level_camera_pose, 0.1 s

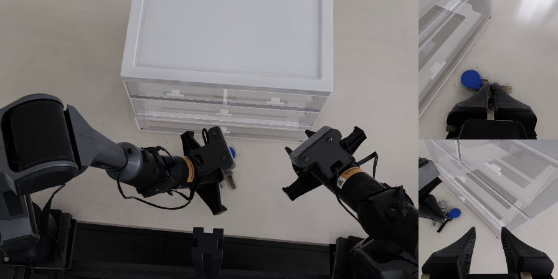R 163 854 299, -41 61 68, 77 -18 62, 40. L 30 954 279, 57 78 24, 38 0 -93, 5. Camera 978, 0 94 34, 100 0 0
R541713325459561568577482562040 L508739320557578524538500407005

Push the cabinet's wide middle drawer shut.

L507738320557579524538501407018
